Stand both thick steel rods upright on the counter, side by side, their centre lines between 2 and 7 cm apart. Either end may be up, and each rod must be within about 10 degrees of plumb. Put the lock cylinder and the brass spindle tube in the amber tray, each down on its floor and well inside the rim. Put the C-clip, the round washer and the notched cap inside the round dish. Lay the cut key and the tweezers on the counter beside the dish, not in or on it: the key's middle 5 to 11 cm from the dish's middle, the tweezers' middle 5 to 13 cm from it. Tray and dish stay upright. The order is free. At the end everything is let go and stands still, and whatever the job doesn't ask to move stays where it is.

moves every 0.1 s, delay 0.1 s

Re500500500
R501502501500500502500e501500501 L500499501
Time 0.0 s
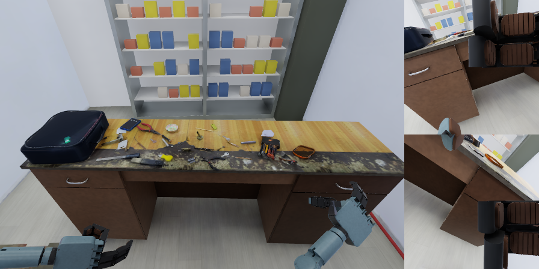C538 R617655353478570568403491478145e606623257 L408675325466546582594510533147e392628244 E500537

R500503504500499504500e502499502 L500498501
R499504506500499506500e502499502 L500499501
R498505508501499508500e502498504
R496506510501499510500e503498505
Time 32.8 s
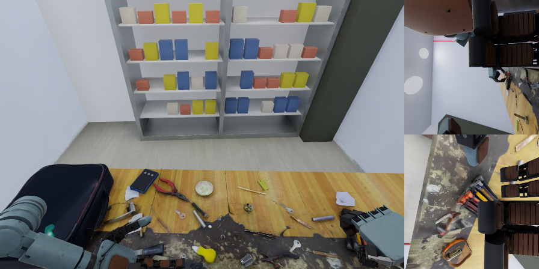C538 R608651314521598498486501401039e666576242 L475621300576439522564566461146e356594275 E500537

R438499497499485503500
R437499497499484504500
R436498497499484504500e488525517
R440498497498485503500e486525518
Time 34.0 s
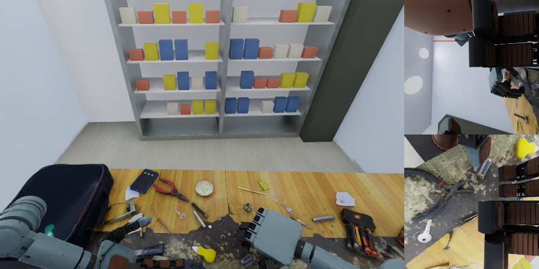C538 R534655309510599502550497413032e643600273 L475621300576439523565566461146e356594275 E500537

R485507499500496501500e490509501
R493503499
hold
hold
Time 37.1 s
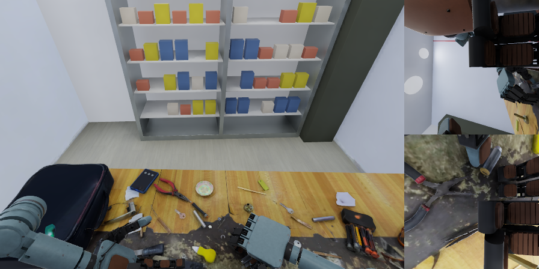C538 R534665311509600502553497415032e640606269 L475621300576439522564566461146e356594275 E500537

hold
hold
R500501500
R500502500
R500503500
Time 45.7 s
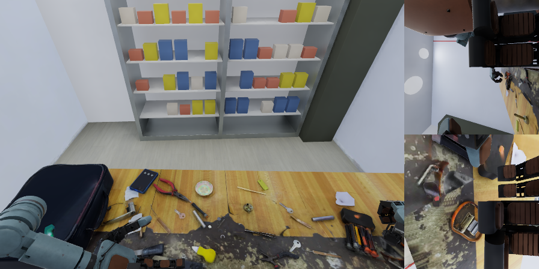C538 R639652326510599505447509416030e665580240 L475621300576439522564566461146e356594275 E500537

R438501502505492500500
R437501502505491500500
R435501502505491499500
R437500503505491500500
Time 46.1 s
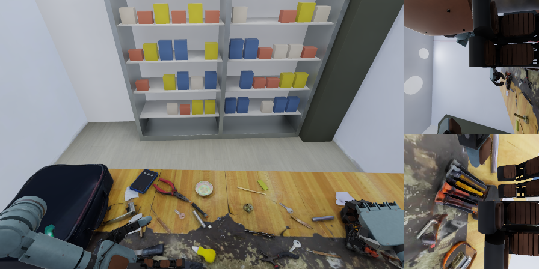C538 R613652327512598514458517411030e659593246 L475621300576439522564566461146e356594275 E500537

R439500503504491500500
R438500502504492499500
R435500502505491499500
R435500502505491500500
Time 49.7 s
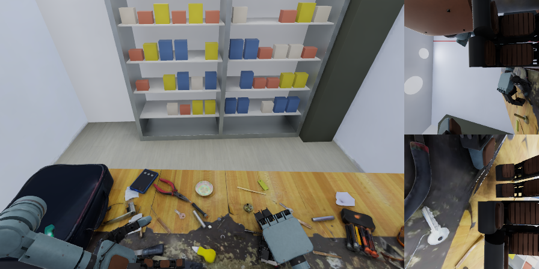C538 R552665330509594534489534407021e624620262 L475621300576439522565566461146e356594275 E500537

hold
hold
hold
R500503500
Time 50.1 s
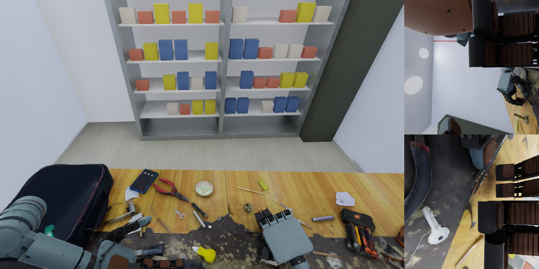C538 R552665330508594533489534407021e624620262 L475621300576439522565566461146e356594275 E500537

R500506500
R500505500500499500479
R500503500500499500480
hold
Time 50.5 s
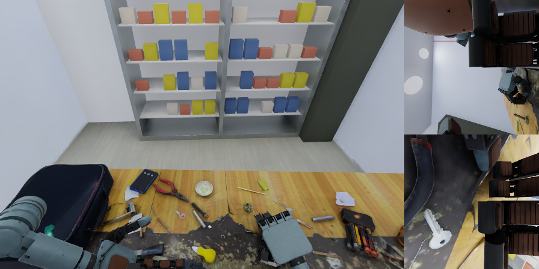C538 R552667330508594534490534407000e623620262 L475621300576439522565566461146e356594275 E500537

hold
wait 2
R500491500
R500483500
R501476500
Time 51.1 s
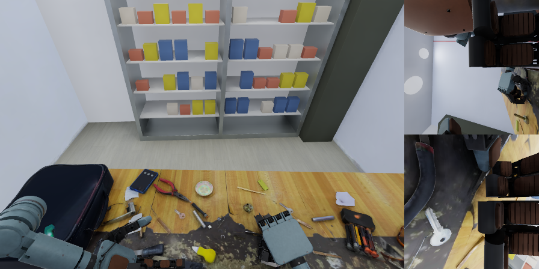C538 R552664329508594533490534407000e625619262 L475621300576439522565566461146e356594275 E500537

R500472500
R500483501
R500496501
hold
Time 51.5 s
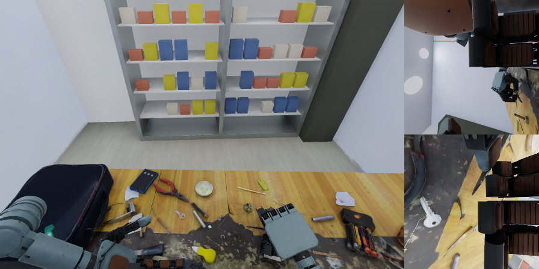C538 R552657329508594533490534406000e628617263 L475621300576439522565566461146e356594275 E500537

hold
R495491506499499500500
R491482513498499500500
R482472526496497501500
R474466536493495502500
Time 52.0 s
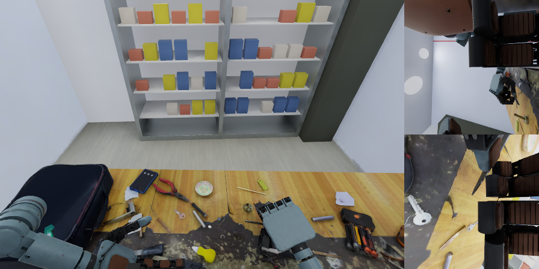C538 R548651335508595529492529405000e627614269 L475621300576439522564566461146e356594275 E500537

R469478542492494502500
R466491547493494502500
R471513543494495501500
R474529538494496501500
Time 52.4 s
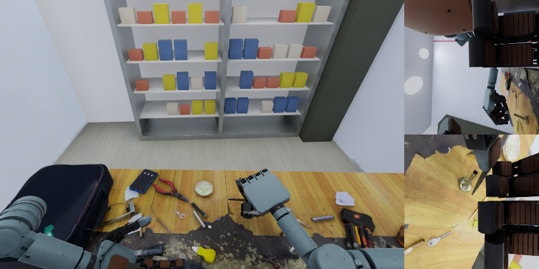C538 R535647354503598519500519402000e620608282 L475621300576439523565566461146e356594275 E500537

R481534527495497500500
R487530519497498500500
R492521511
R496513507499499499500
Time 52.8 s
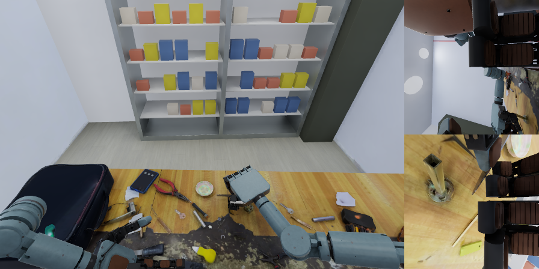C538 R529660363502599513503513401000e611608286 L475621300576439522565566461146e356594275 E500537

R498505503
R500501501
hold
hold
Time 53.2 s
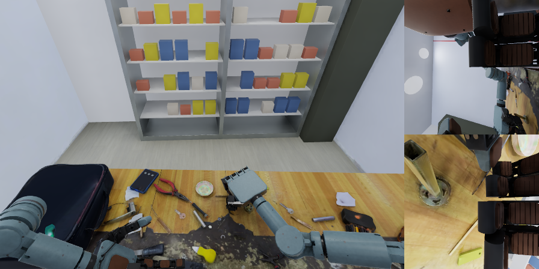C538 R528662363502599512504512401000e609608286 L475621300576439522565566461146e356594275 E500537

R500503500
R500507500
R500509499
R500510499
R499508500
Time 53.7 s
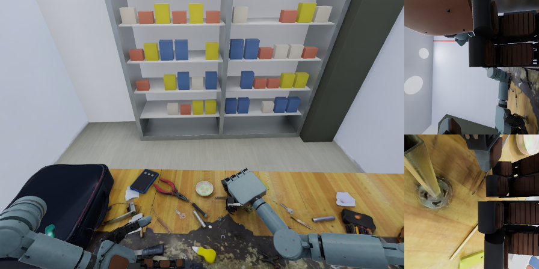C538 R528665363502599512505512401000e607609285 L475621300576439522565566461146e356594275 E500537

R500504500
hold
hold
hold
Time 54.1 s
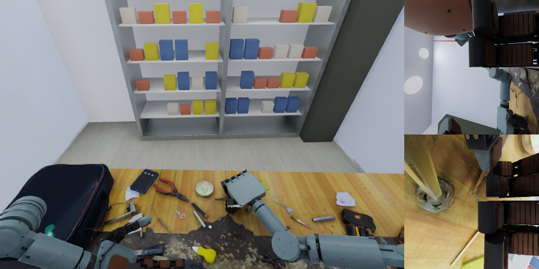C538 R528666363502599512505512401000e606610285 L475621300576439522565566461146e356594275 E500537

hold
R500501500
R500502500
R500503500
R500503500
R500502500
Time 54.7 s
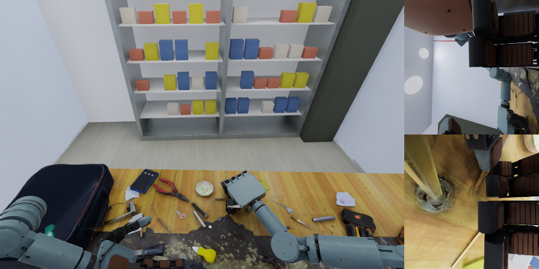C538 R528667363502599512504512401000e606610285 L475621300576439522565566461146e356594275 E500537

R500500500
hold
hold
hold
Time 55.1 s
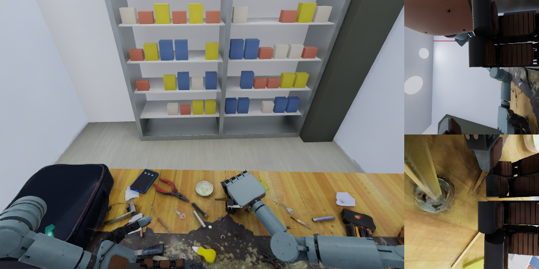C538 R528667363502599513504512401000e606610285 L475621300576439522565566461146e356594275 E500537

R500498500
R501498499
hold
hold
R500500500
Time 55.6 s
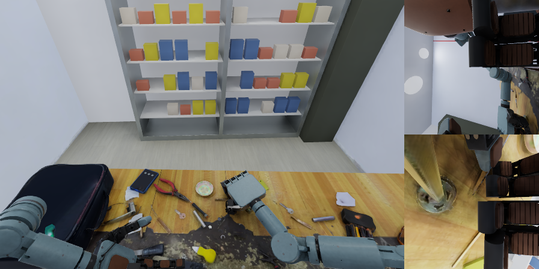C538 R528667363502599512505512401000e606610285 L475621300576439522565566461146e356594275 E500537

R500501500
R500502500
R500503500
R500500500
R500500500
hold
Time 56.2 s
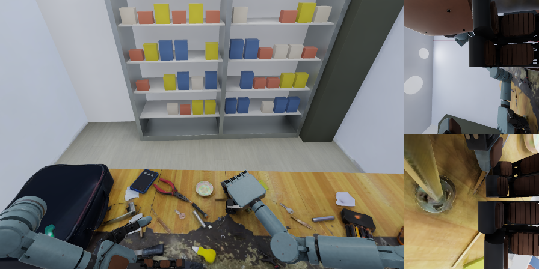C538 R528667363502599513504512401000e606610285 L475621300576439522565566461146e356594275 E500537

R500500499
R500499499
hold
hold
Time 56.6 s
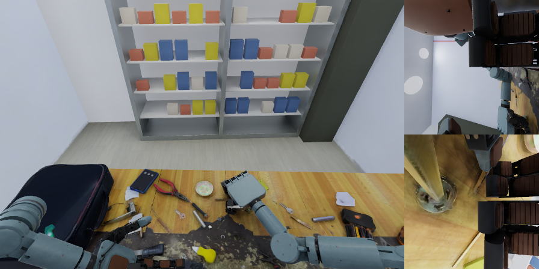C538 R528667363502599513504513401000e606610284 L475621300576439522565566461146e356594275 E500537

R500501500
R500502500
R500500500
hold
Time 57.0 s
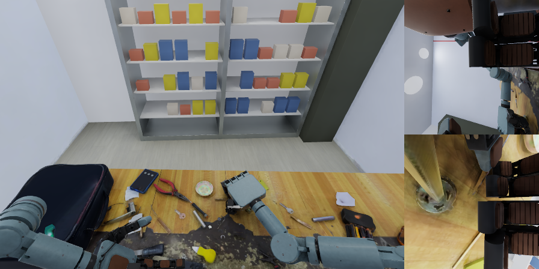C538 R528667363502599513504513401000e606610284 L475621300576439522565566461146e356594275 E500537

hold
R500499500
R500497500
hold
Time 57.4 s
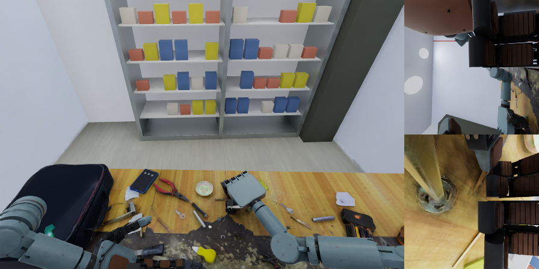C538 R528667363502599512505512401000e606610284 L475621300576439522565566461146e356594275 E500537

hold
hold
hold
R500500500500500500519
R500499500500500500519
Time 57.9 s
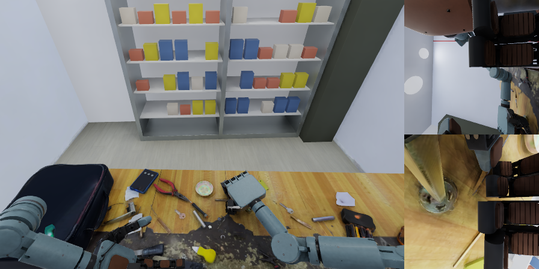C538 R528667363502599512505512401006e606610284 L475621300576439522565566461146e356594275 E500537

R500498500501500500513
R500498500
R500497500
R500497500
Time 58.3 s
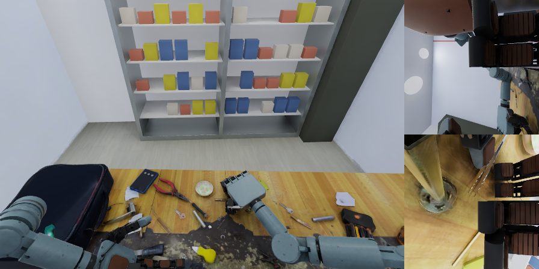C538 R528666362502599513505513401018e607610285 L475621300576439522565566461146e356594275 E500537

R500489500
R500480500
R497480490499498499519
R494485479498497497519
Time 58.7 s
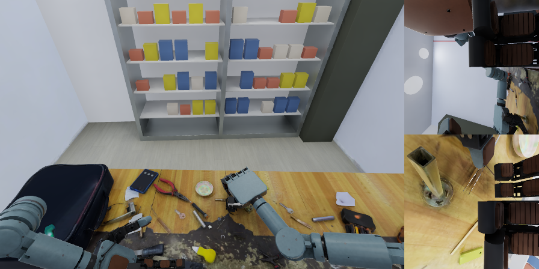C538 R528660361504599513506512401029e610608286 L475621300576439522565566461146e356594275 E500537

R489486462497494496507
R485485448496491494500
R484493444496490493493
R483500443497490493493
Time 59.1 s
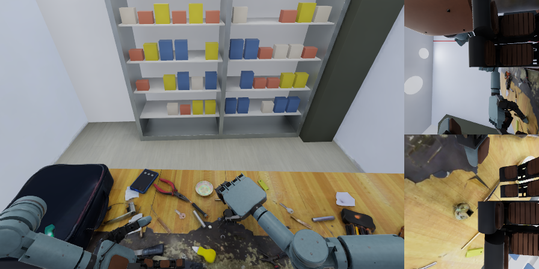C538 R522655341513599509519507402032e615607286 L475621300576439522565566461146e356594275 E500537

R486505453497492494500
R488508461497494496500
R492506475498496497500
R495504485498497498500
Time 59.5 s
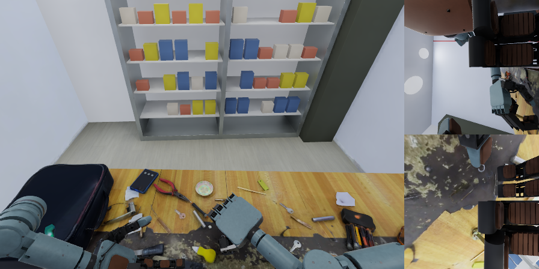C538 R518658324519598506528501404029e614607285 L475621300576439522565566461146e356594275 E500537

R498501494
hold
hold
hold
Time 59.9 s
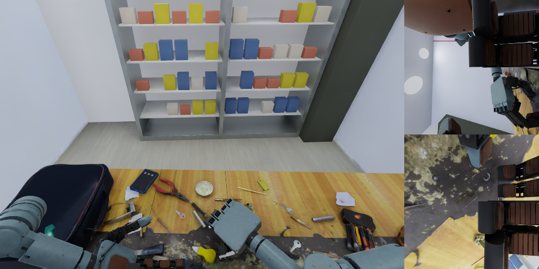C538 R517659322520598506529500404029e614608285 L475621300576439522565566461146e356594275 E500537

R502502500
R503504501
R507507503
R510509504
R508509503
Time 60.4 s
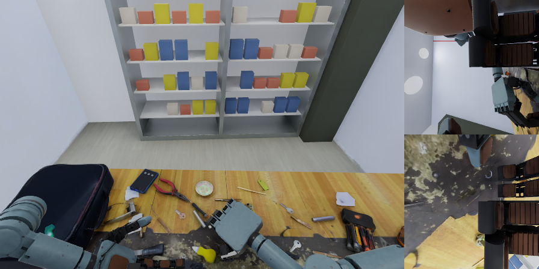C538 R520661323520598506529500404029e615608285 L475621300576439522565566461146e356594275 E500537

R505508502
R502505500
R501504500
hold
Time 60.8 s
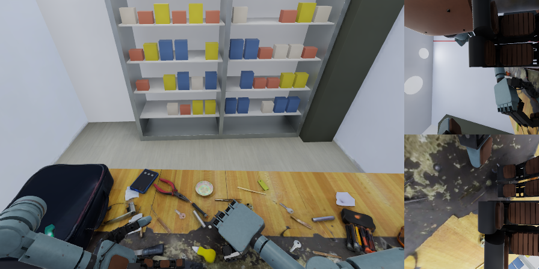C538 R521663324520598506529500404029e616609284 L475621300576439522565566461146e356594275 E500537

hold
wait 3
R500502500
R500502500
R500502500
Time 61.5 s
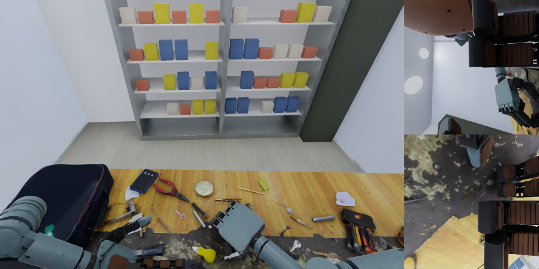C538 R521664324520598506529500404029e616609283 L475621300576439522565566461146e356594275 E500537

R500503500
R500503500
R500500500
R500500500
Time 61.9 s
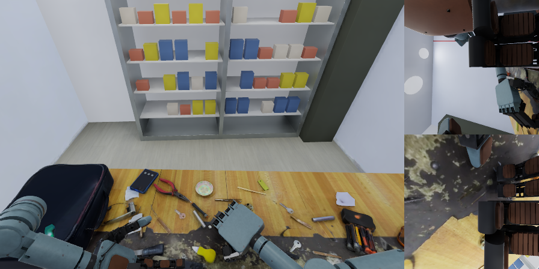C538 R521664324520598506529500404028e616609283 L475621300576439522565566461146e356594275 E500537

R500500500
R500498500
R500498500
hold
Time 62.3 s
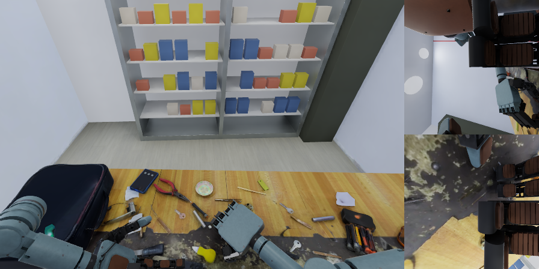C538 R521664324520598506529500404028e616609283 L475621300576439522565566461146e356594275 E500537

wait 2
R501500496
R502500491
R504500484
R506501478
